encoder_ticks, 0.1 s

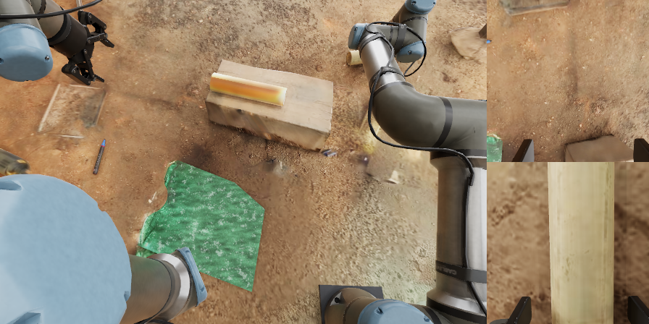R joints -96 -164 -31 -55 89 75, 952 -519 39, 33 -9 -94, -93 -16 -31, 88. L joints -61 -90 -104 -61 75 -49, 572 365 346, 36 -8 -93, 90 -22 36, 87. Camera 82 -8 834, 42 3 -91, 3 -100 -2
953,183,1694,1428,3055,2896,88,1355,1025,860,1353,2907,1493,87

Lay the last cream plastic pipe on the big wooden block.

953,168,1711,1424,3055,2895,84,1355,1025,860,1353,2907,1493,88
